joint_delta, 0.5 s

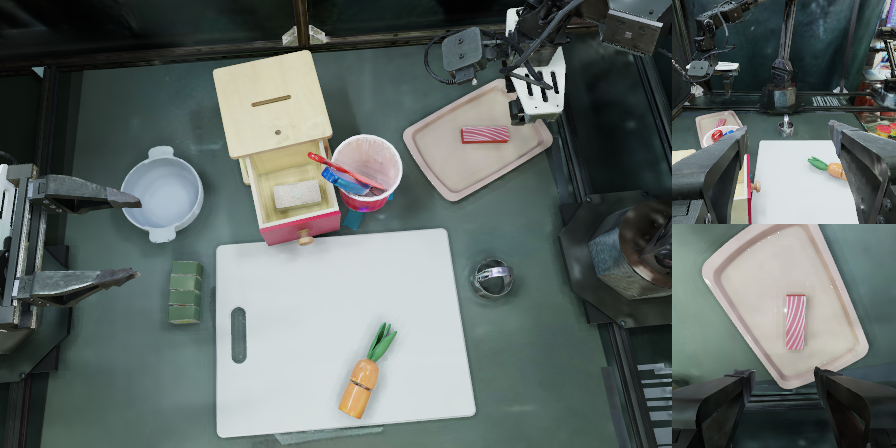R joints -49 -10 30 -3 72 -43, 211 -297 126, -2 -6 -100, 100 -7 -1, 44. L joints 2 -54 68 1 -16 -4, 10 170 294, 2 -100 3, -100 -2 7, 63. Camera -123 -13 715, 29 -2 -96, -8 -100 0

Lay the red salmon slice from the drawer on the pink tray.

R501501498500499498501
